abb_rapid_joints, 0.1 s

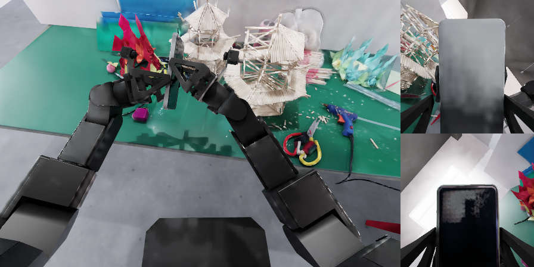R joints -16 2 28 -91 -75 15 21, 562 73 263, 54 79 29, 60 -12 -79, 78. L joints 20 -22 -20 79 114 -36 -66, 541 94 238, 9 -97 21, -61 12 79, 87. Torso joints 69. Base. Camera 217 26 550, 50 0 -87, -1 -100 0
T_ROB_R: MoveAbsJ [-15.6,2.3,28.2,-91.4,-74.9,15.2,21.0], vmax, fine, tool0;
T_ROB_R: g_MoveTo 78.0;
T_ROB_L: MoveAbsJ [20.4,-21.7,-20.0,78.7,114.1,-36.0,-66.1], vmax, fine, tool0;
T_ROB_L: g_MoveTo 87.2;
Set_torso [69.1];
Set_base [0.0,0.0,0.0];

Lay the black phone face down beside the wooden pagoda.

T_ROB_R: MoveAbsJ [-15.6,2.3,28.2,-91.3,-74.9,14.9,20.9], vmax, fine, tool0;
T_ROB_R: g_MoveTo 37.5;
T_ROB_L: MoveAbsJ [20.4,-21.7,-20.0,78.9,114.1,-36.1,-66.0], vmax, fine, tool0;
T_ROB_L: g_MoveTo 47.5;
